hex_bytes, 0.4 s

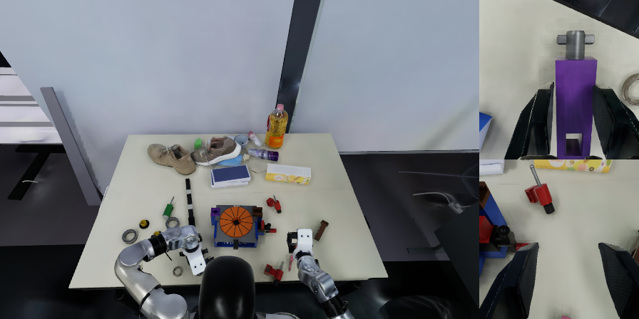R 235 859 384, -3 45 89, 100 0 3, 47. L -129 945 304, 10 97 -22, -91 0 -42, 28. Camera 987, 2 75 66, 100 -3 0

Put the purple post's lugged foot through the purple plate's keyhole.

8008008008008008006EE8107FE7B2800800800FFF
